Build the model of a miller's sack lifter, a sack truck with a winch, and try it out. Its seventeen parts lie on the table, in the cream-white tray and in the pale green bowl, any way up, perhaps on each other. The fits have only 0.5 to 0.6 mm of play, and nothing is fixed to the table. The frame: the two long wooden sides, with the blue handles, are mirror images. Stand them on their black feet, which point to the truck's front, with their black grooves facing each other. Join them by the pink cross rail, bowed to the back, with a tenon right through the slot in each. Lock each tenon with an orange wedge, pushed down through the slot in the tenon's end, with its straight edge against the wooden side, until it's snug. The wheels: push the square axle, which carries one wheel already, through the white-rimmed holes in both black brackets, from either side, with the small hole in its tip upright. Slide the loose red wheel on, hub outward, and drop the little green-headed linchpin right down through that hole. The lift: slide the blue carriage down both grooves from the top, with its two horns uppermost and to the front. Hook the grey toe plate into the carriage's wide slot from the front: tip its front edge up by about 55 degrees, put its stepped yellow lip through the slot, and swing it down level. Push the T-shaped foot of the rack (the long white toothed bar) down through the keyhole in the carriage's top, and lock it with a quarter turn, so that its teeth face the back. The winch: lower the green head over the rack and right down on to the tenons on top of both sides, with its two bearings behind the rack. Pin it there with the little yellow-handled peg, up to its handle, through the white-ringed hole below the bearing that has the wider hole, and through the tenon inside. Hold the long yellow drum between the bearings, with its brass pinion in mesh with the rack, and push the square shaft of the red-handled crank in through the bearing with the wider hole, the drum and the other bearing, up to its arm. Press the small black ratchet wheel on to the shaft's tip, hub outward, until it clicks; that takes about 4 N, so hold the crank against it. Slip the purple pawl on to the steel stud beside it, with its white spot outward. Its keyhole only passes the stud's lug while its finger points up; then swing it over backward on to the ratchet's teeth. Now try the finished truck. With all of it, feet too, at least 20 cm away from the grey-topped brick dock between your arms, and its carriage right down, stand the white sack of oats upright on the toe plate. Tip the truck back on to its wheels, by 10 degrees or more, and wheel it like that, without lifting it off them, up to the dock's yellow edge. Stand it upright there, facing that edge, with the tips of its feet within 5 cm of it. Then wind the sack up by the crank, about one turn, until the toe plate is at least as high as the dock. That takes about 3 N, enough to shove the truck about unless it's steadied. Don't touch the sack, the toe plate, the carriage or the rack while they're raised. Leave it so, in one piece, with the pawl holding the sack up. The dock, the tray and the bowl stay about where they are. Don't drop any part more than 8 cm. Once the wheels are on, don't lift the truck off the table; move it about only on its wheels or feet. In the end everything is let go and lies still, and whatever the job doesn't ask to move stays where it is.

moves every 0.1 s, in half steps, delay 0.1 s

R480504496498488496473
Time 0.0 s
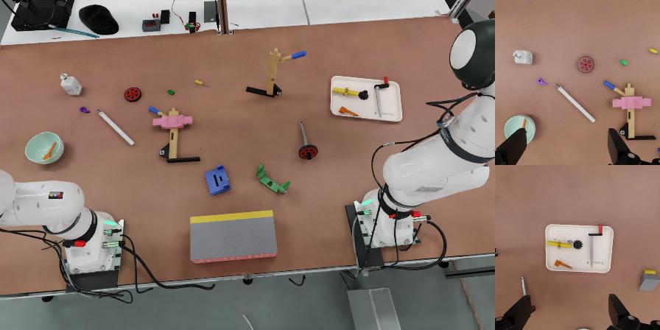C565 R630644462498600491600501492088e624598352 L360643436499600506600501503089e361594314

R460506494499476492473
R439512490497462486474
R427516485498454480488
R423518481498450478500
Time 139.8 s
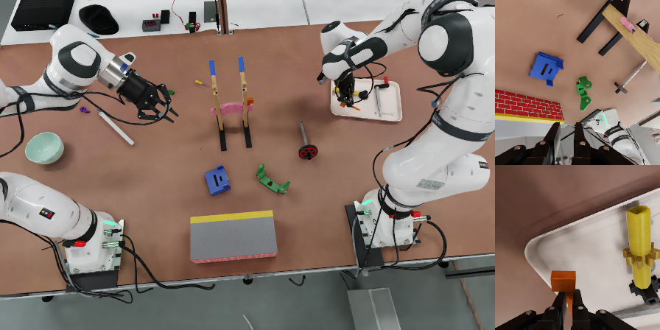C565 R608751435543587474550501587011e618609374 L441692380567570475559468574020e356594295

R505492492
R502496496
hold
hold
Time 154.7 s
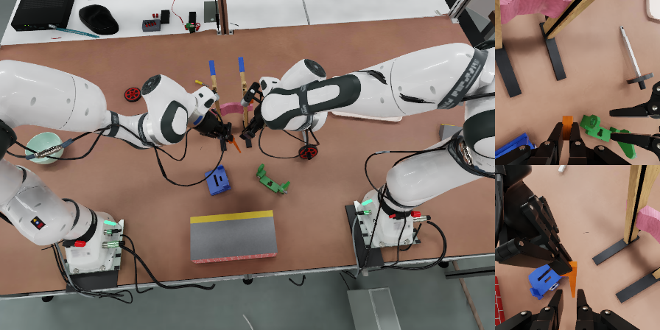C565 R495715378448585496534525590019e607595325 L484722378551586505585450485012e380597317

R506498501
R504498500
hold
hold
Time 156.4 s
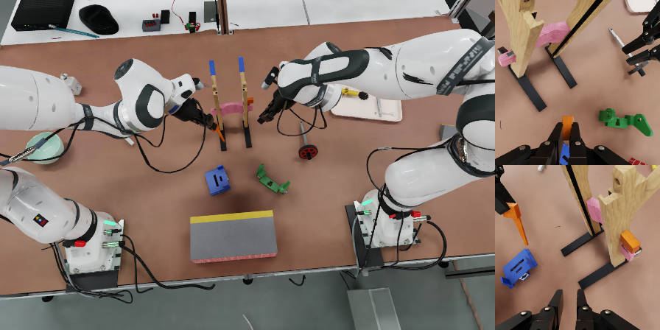C565 R512718398447585497534525591019e609595329 L468711385553585506578455455012e369594307

R570552615 L394444537525546508490
R564552612496496498500 L398446543525546508490
R547548599496496498500 L403446552527546510490
R535544583496496500500 L406448558527546510490
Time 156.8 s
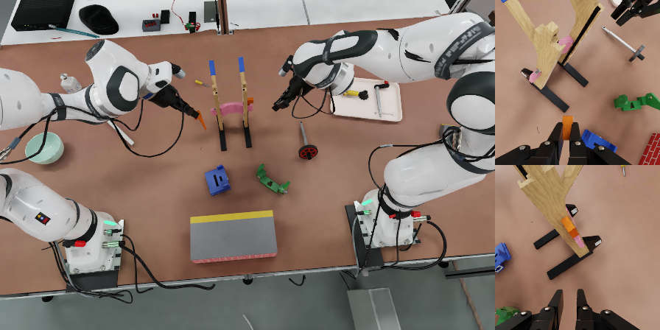C565 R526722414447585498535524590019e610596336 L453702391553585507565465433012e362594299

R513536555496494500500 L423452573525544510490
R499530534496494498500 L440456589525544510490
R492526519496494498500 L487482595525546510490
R491524513496496498500 L527510597525546510490
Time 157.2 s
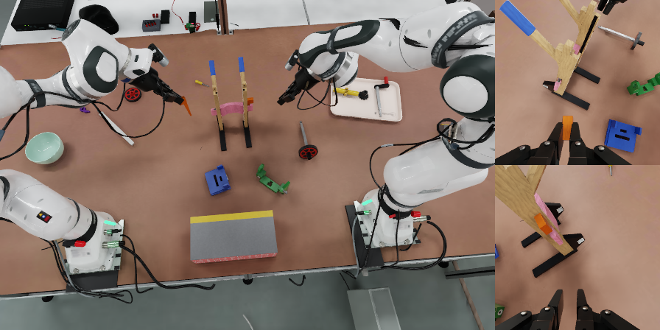C565 R530724421446584497535525590019e611596342 L443694401553585508549478416012e358594298

R493524513496496498500 L567548582523546512490
R493524513 L592574571523546514490
R493524511 L601584557523542512490
R495520510 L604582545521540510490
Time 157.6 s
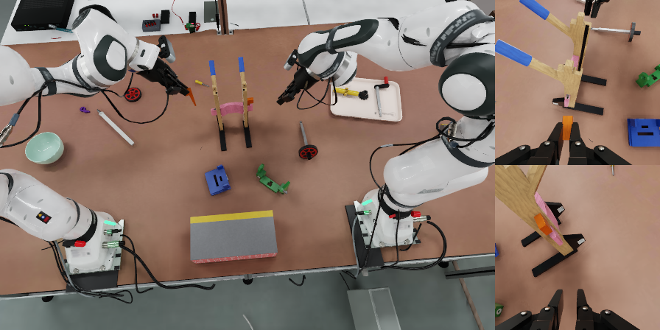C565 R529725421447585496533525591019e610597344 L449696409552585508529491405012e363594307

R497516508 L591574538515526507490
R500508504 L575564533508514505490
L552546529504506502490
R502496500 L532530525
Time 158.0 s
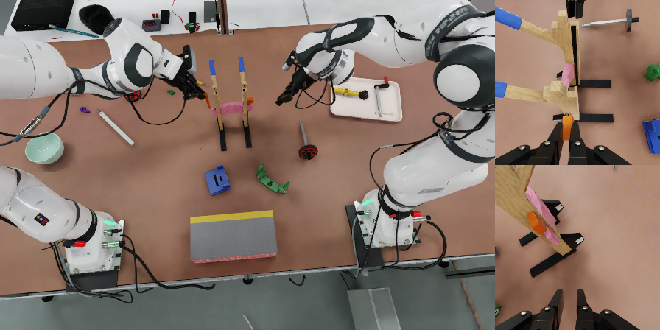C565 R528728423447584494532527591019e610598348 L460705412550586508515500401012e371595317

R502494498 L520518522
R502494498 L514512519
R504494498 L513512517
R502496496 L513514515
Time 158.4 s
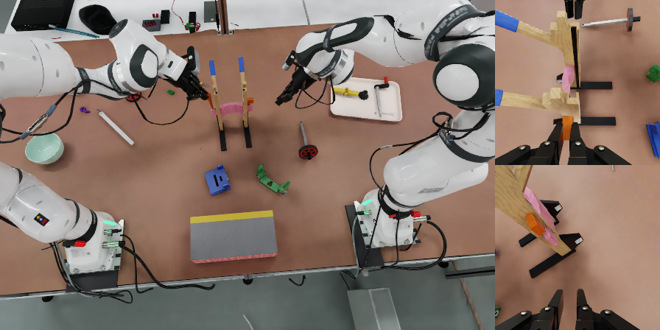C565 R528728423447584494533527590019e610598349 L462706413550586507514500401012e373596320

R502496496 L513514515
R503496494 L509514513
R503496494 L505510509
R503496494 L502504504
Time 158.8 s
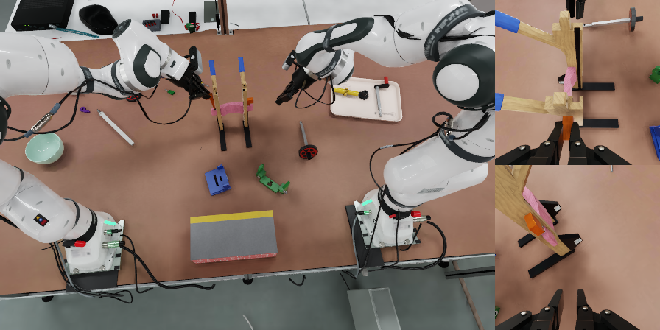C565 R528728423447585494533527590019e610598349 L464708414550586508514500401012e374597322

R503496494
R505498494 L498494498
R505500494 L498494496
R505502494 L496496496
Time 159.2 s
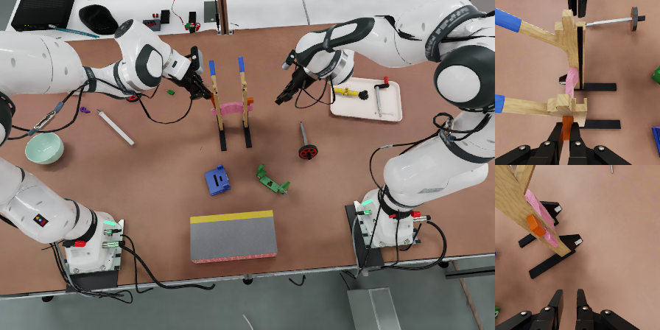C565 R528727423447585495533526591019e610598348 L464709415550586508514500401012e375597323

R502502496 L496496496
L496496496
L496496496
L496496496
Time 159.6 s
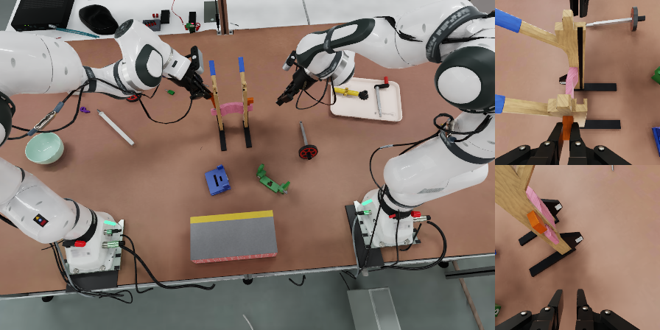C565 R529727422447585495533526591019e610598347 L464709415550586508514500401012e375597323

L496496496
L496496496
L496496496
L496498496
L497500494
L497502494
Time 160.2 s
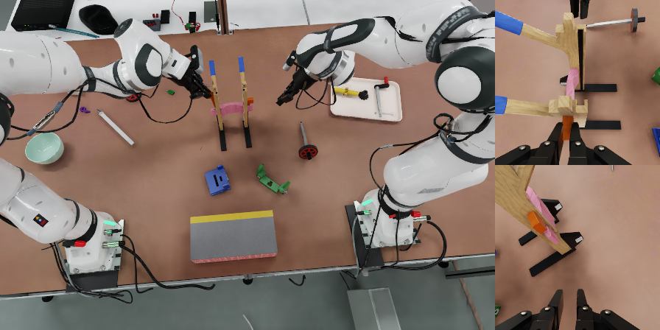C565 R529727422447585495533526591019e610598347 L464708415550586508514501401012e375597322

L497504494
L496502496
hold
hold
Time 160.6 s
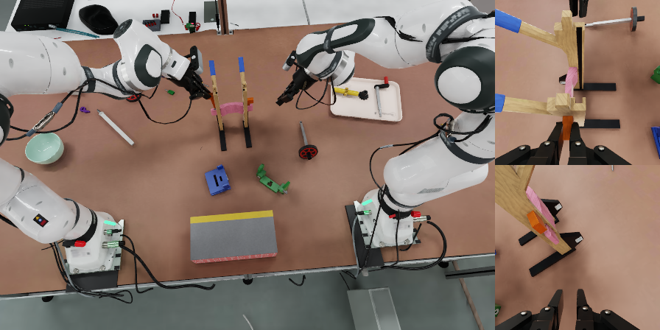C565 R529727422447585495533526591019e610598347 L464708415550586508514501401012e375597322

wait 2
L502504500
L502508500
L504512500
L504514500
L506512503
L506510505
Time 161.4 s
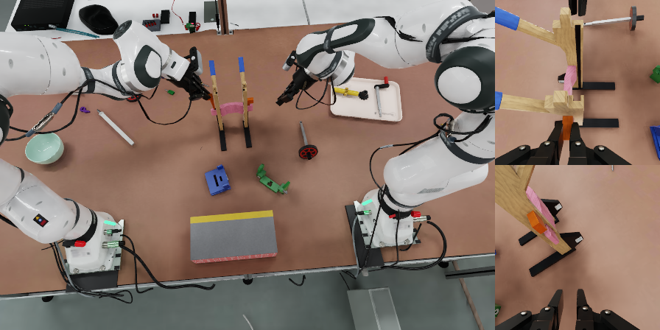C565 R529727422447585495533526591019e610598347 L463709414550586507515500401012e374597322

L508510505
L508508505
L508508505
L507508507
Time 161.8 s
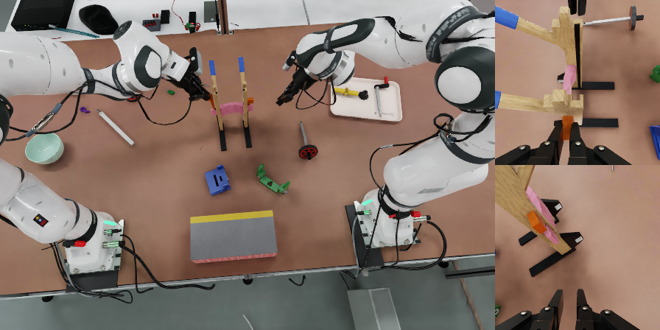C565 R529727422447585495533526591019e610598347 L463709414550586507515500401012e374597322

L507508507
L505508507
L505506509
L505502507
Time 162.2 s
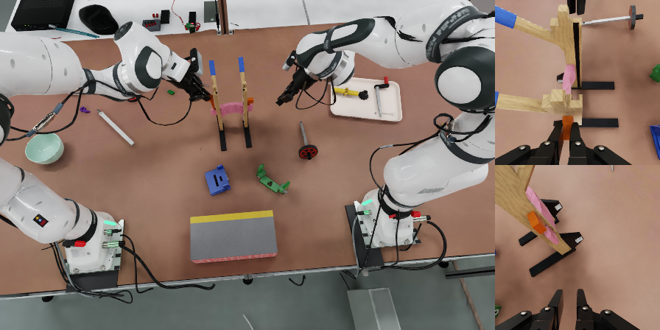C565 R529727422447585495533526591019e610598347 L463710414550586507514500401012e375597322

L505500507
L506496505
L504496504
L504498504
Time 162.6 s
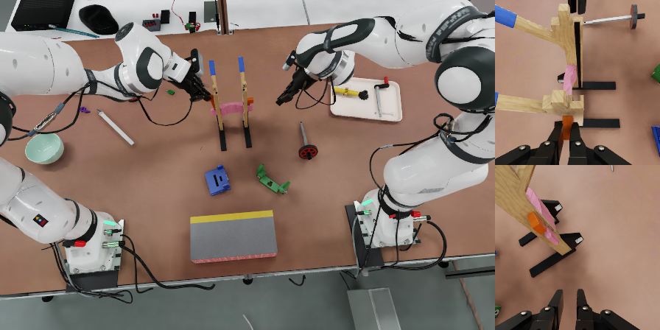C565 R529727422447585495533526591019e610598347 L464710414550586508514501401012e375597323

hold
hold
hold
hold
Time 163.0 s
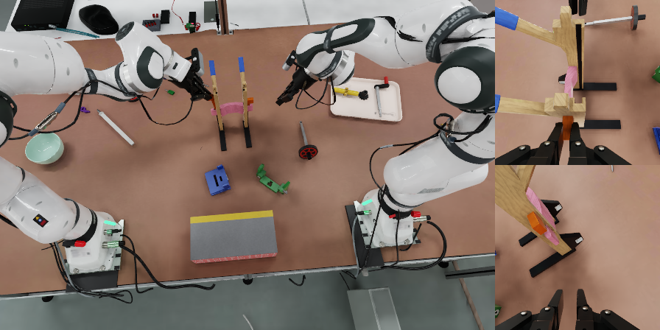C565 R529727422447585495533526591019e610598347 L464710415550586508514501401012e375597323

L498500498
L498502498
L498504498
L498506498
L498506498
L498506500
L498508500
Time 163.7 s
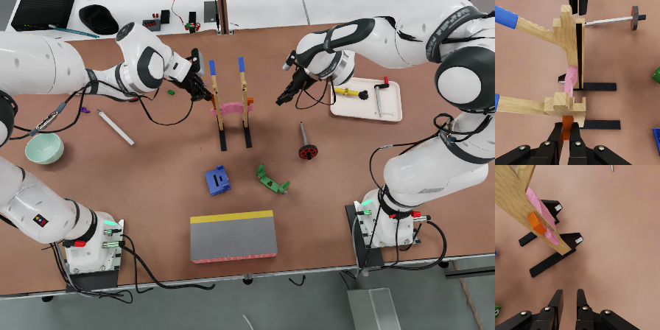C565 R529727422447585495533526591019e610598347 L464710415550586508515500401012e376597323

L498510500
L498510500
L498510500
L498510500
L498510500
L498510500
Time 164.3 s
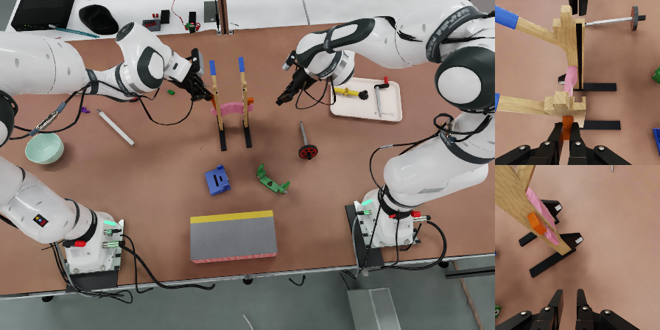C565 R529727422447585495533526591019e610598347 L464710415550586508515500401012e376597323

L498510500
L498510500
L498510500
L498504498
L498500498
L498494498
L498490498
L498490498
L498490498
L498490498
L498490498
L498490498
L498490498
L496492498
L496492498
L496494498
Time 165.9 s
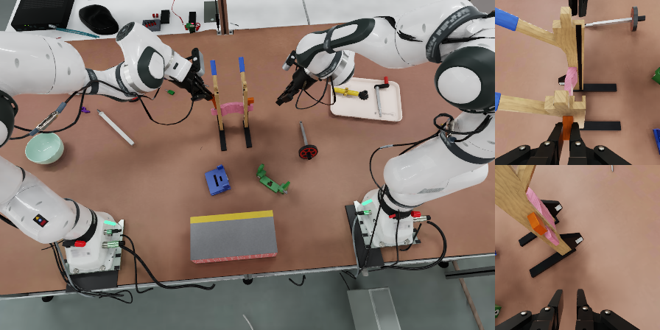C565 R529727422447585495533526591019e610598347 L465710415550586508514501401012e376597323

L496494498
L496496496
L496496496
L496498496
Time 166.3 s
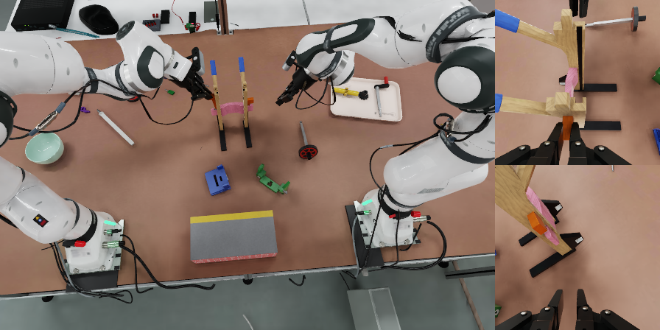C565 R529727422447585495533526591019e610598347 L465709415550586508515501401012e375597323

L496500498
L496502498
L496504498
L496504498
L496504498
L496504498
L496504498
hold
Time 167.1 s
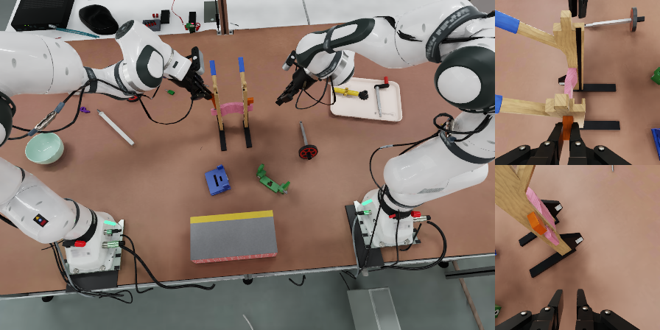C565 R529727422447585495533526591019e610598347 L465709415550586507514500401012e375597323

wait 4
L500502502
L498504504
L498504504
L500504504
L500502504
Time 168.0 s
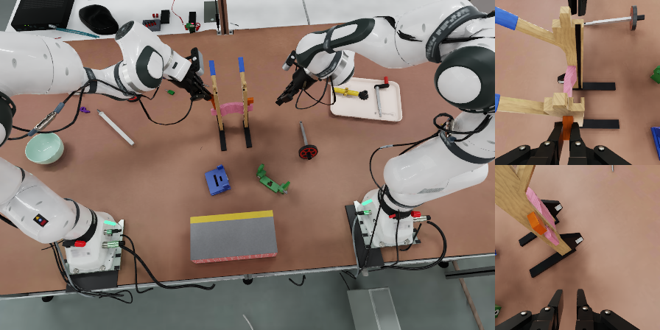C565 R529727422447585495533526591019e610598347 L464710414550586507515500401012e375597323

L502502504
L502502504
L502502504
L502502504
L502502504
L502502502
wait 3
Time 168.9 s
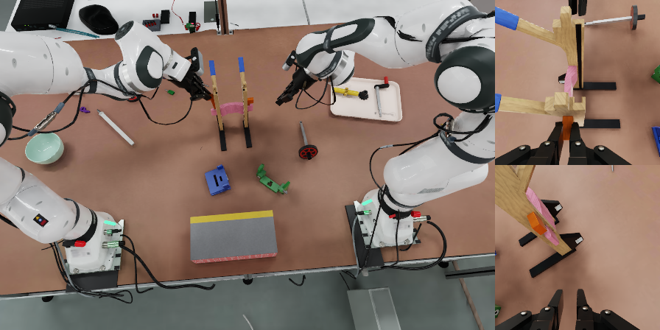C565 R529727422447585495533526591019e610598347 L464710415550586508514500401012e375597323

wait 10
L504500502
L506498503
L506498503
L504498502
L504498502
L504498502
L504498504
L504498502
L504498504
L504500502
hold
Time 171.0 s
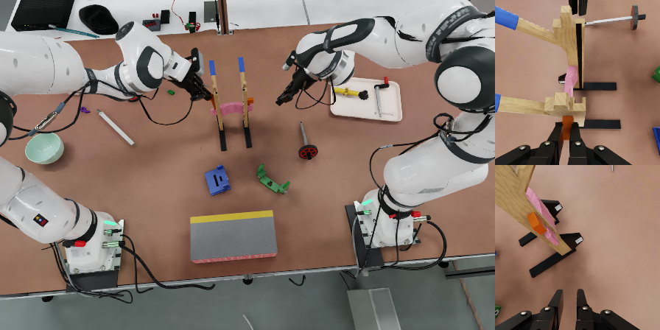C565 R529727422447585495533526591019e610598347 L464710415550586508514501401012e375597323

hold
hold
hold
L500502500
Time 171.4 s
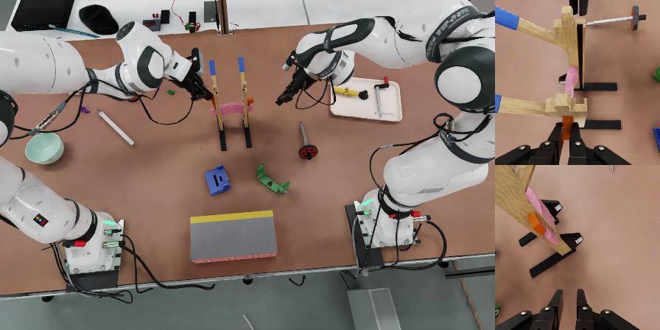C565 R529727422447585495533526591019e610598347 L464710415550586508515500401012e376597323

L500504500
L500504500
L500506500
L500506500
L500506500
L500508500
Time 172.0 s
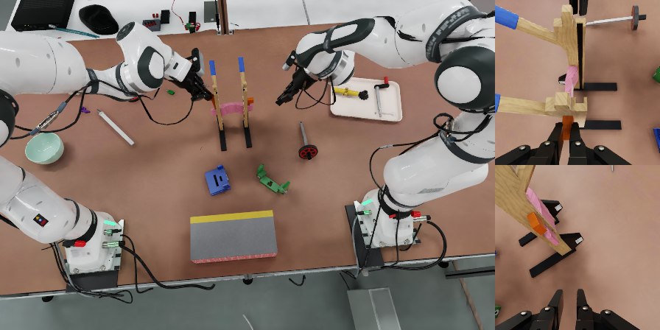C565 R529727422447585495533526591019e610598347 L464711415550586508515500401012e376597324

L500508500
L500506498
L500504498
hold
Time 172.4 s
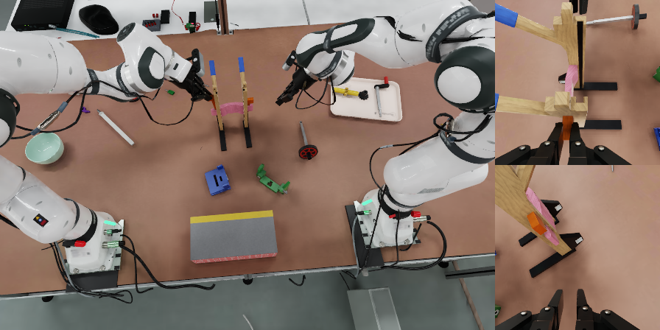C565 R529727422447585495533526591019e610598347 L464711415550586507515500401012e376598324

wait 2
L500506498
L500512498
L500512498
L498516498
L498518498
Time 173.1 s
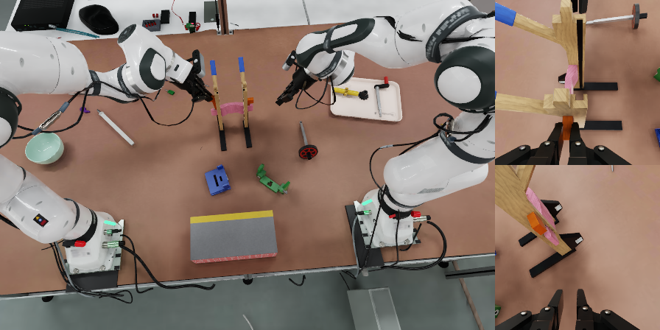C565 R529727422447585495533526591019e610598347 L465713415550586508514500401012e377598325

L498518498
L498518498
L498520498
L498518498
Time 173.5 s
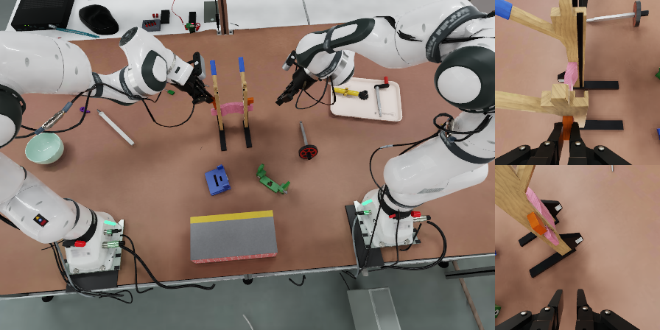C565 R529727422447585495533526591019e610598347 L465715415550586507514500401012e378598326

L500518498
L500518498
L500516498
L500518498
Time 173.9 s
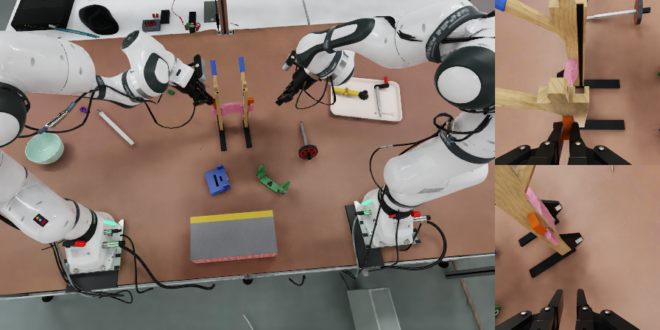C565 R529727422447585495533526591019e610598347 L465718415550586508514500401012e379599327

L500518498
L500516498
L500516496
L500520496
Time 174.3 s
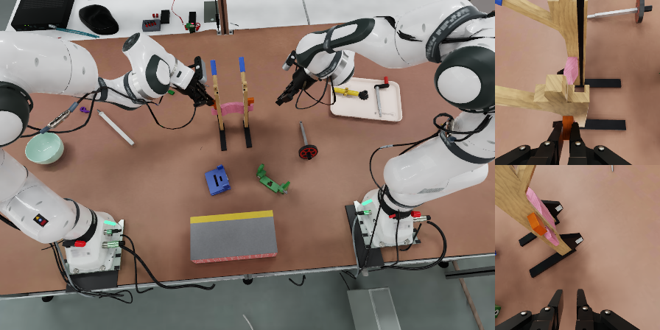C565 R529727422447585495533526591019e610598347 L465719415550586508515501401012e379600328

L500526496
L498530496
L498532496
L500526496
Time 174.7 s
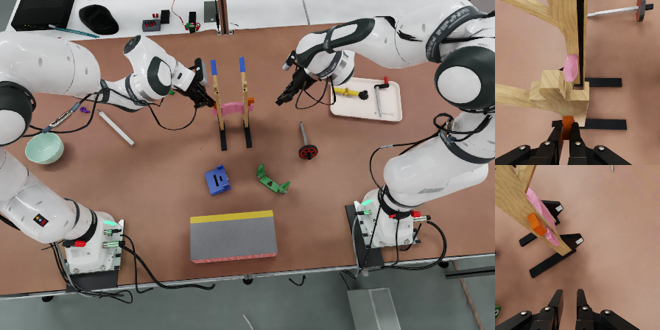C565 R529727422447585495533526591019e610598347 L465721415550586508515501401012e380600329

L498526496
L498530496
L498530496
L499530494
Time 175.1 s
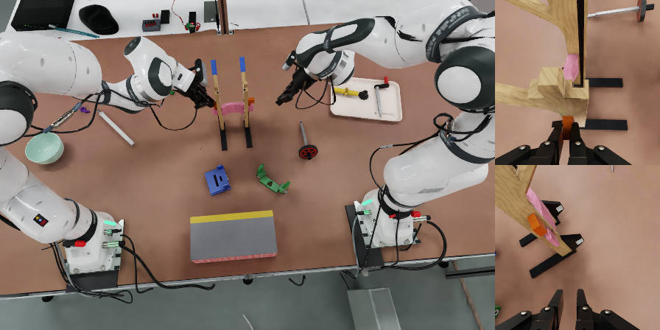C565 R529727422447585495533526591019e610598347 L465722416551586509515501401012e380600329

L497530494
L497530494
L497530494
L497530494
L497530494
L497530494
R507502487495504491528 L498516496498500502490
R514504473487508483528 L500500498500500500490
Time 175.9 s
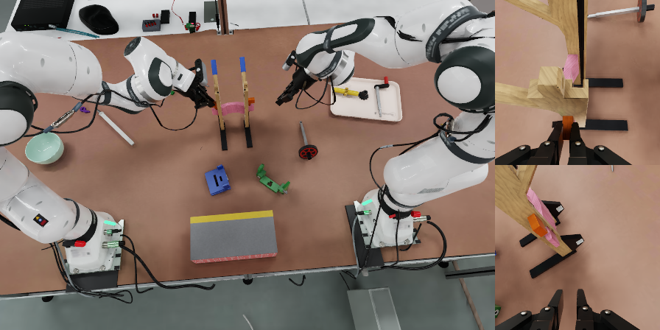C565 R529727422447585495533526591020e610598347 L466722416551585509515501401012e380600329

R524506454481516470528 L500500498500500500514
R530506434477520462516 L500500498500500500509
R535500423480524456500 L500500498500500500509
R544494418482526452500
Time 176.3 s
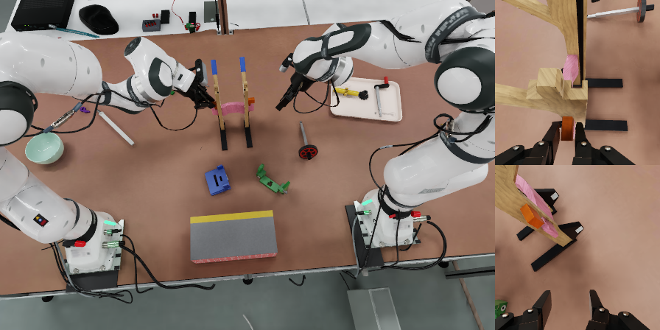C565 R530729418457590490543530585047e610598347 L466722415551585509515501401021e380600329

R550486414488528451500 L496500500
R556482415492530451500 L494502501
R560482415500534450500 L488490501
R564484415504536450500 L482478498
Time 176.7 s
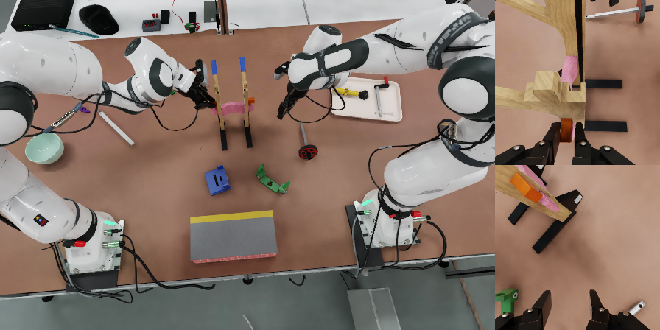C565 R533730408475596486559527576047e609597342 L466722415551585509515501401021e380600329

R566486416512538451500 L474464496
R568486418516538453500 L469450491
R571488420522538454500 L457434484
R575488422528540456500 L446426477
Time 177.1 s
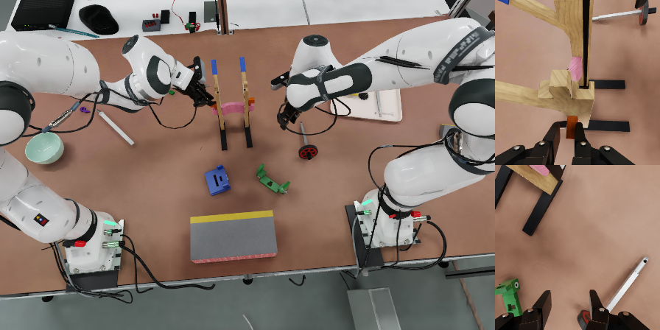C565 R537730396493599489576513564047e609595331 L465719417552585510516502401021e379600328

R577490427534540461500 L412436472
R581490429539542465500 L384450468495500506500
R584494433545542470500 L371472464495500506500
R588496438549542472500 L369488462495502506500
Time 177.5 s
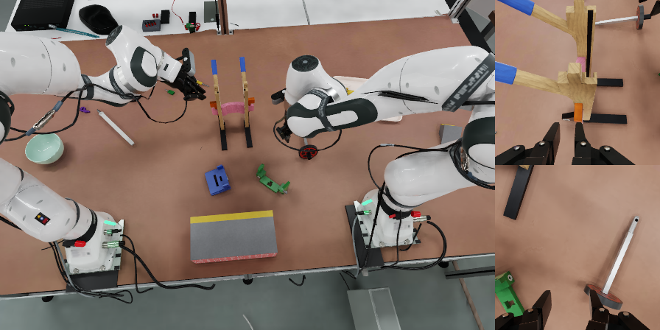C565 R541731383506600498587495549047e610596318 L456711417553584511517502401021e373597322

R591506444554542481500 L389496462497504506500
R591514450555540487500 L409496464497506506500
R583528473556538497500 L441494469498506504500
R575538497554536505500 L462492473498506504500
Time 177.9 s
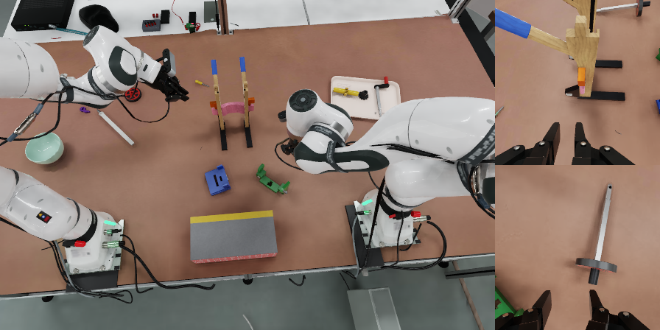C565 R548734370516598514593481530047e613599300 L442711416552585510517501402021e368595317

R564544524544528506500 L474490476498506504500
R555546539532520505500 L480490476498506504500
R543530540522514502500 L480490478500506504500
R531514535514512499500 L480490478500504504500
